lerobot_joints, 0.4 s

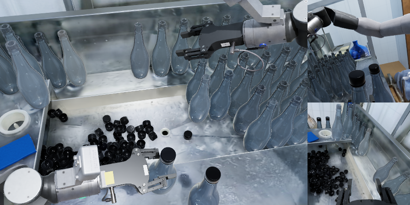R joints 85 51 -58 -77 47 34 56, 576 -128 379, 46 78 -44, 89 -40 22, 48. L joints -64 65 76 -123 -59 -2 -29, 331 -38 261, 9 -98 -15, -97 -6 -25, 37. Camera 107 26 746, 63 -11 -77, -16 -99 0
{"right_j1.pos": 85.2, "right_j2.pos": 50.8, "right_j3.pos": -57.9, "right_j4.pos": -77.0, "right_j5.pos": 47.4, "right_j6.pos": 34.3, "right_j7.pos": 55.9, "right_grip.pos": 68, "left_j1.pos": -64.1, "left_j2.pos": 64.8, "left_j3.pos": 75.6, "left_j4.pos": -123.0, "left_j5.pos": -59.4, "left_j6.pos": -1.6, "left_j7.pos": -29.1, "left_grip.pos": 52}

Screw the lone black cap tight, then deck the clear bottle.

{"right_j1.pos": 96.9, "right_j2.pos": 46.3, "right_j3.pos": -64.6, "right_j4.pos": -64.9, "right_j5.pos": 31.3, "right_j6.pos": 13.3, "right_j7.pos": 73.2, "right_grip.pos": 68, "left_j1.pos": -54.8, "left_j2.pos": 64.9, "left_j3.pos": 76.7, "left_j4.pos": -124.1, "left_j5.pos": -60.9, "left_j6.pos": -5.4, "left_j7.pos": -31.9, "left_grip.pos": 0}
